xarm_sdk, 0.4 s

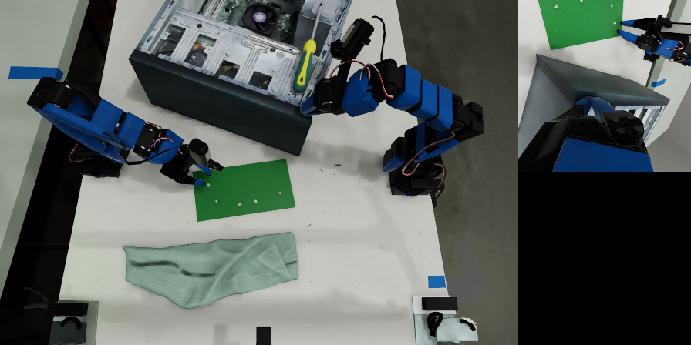R 35 -65 183, 8 65 -76, -15 76 63, 0. L -40 104 33, -11 -54 -83, -89 43 -16, 16. Camera -266 5 678, 34 -2 -94, 5 -100 4
right.set_servo_cartesian([34.8, -65.5, 182.9, 140.3, 9.2, -176.3])
right.set_gripper_position(0)
left.set_servo_cartesian([-39.8, 104.2, 32.8, -168.9, -31.8, -121.6])
left.set_gripper_position(122)

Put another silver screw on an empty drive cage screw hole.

right.set_servo_cartesian([36.9, -66.1, 175.0, 140.3, 9.2, -176.3])
left.set_servo_cartesian([-42.7, 106.4, 22.7, -169.0, -31.7, -121.8])
left.set_gripper_position(131)
